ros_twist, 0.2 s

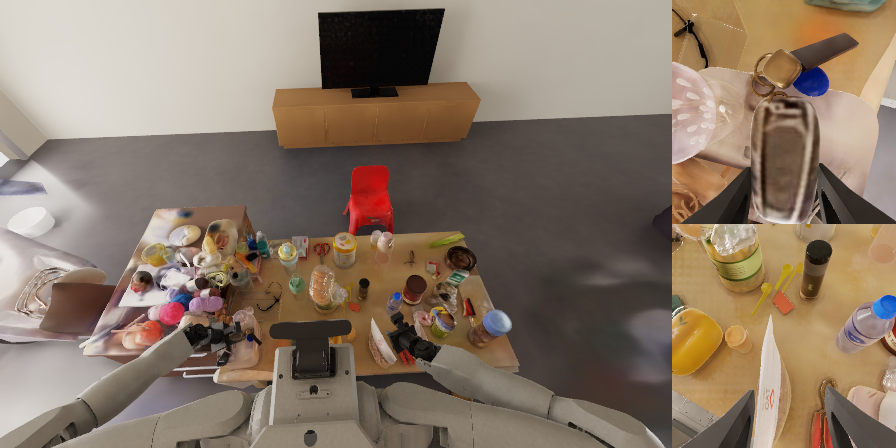R 299 -273 304, 63 33 -71, 46 -89 0, 46. L 320 390 217, 21 -32 -92, -95 -29 -11, 43. Camera -50 -58 1395, 64 -1 -77, -3 -100 -2

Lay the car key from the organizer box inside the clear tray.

right_twist: {linear: {x: 0.000, y: 0.000, z: 0.000}, angular: {x: 0.00, y: 0.00, z: 0.00}}
right_gripper: {position: 0.046}
left_twist: {linear: {x: 0.000, y: 0.004, z: -0.002}, angular: {x: 0.00, y: 0.00, z: 0.00}}
left_gripper: {position: 0.033}
